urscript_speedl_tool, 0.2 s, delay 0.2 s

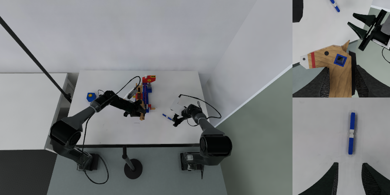R 201 916 370, -28 94 19, 54 -1 84, 33. L -13 790 349, 77 62 -13, 63 -74 24, 34. Camera 980, 1 87 50, 100 -1 0

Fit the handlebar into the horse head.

speedl(in_tool([0.014, 0.009, 0.082, -0.03, -0.01, 0.12]), a=5) # right
rq_move(164) # right
speedl(in_tool([0.002, -0.001, 0.003, 0.00, 0.00, 0.00]), a=5) # left
rq_move(255) # left
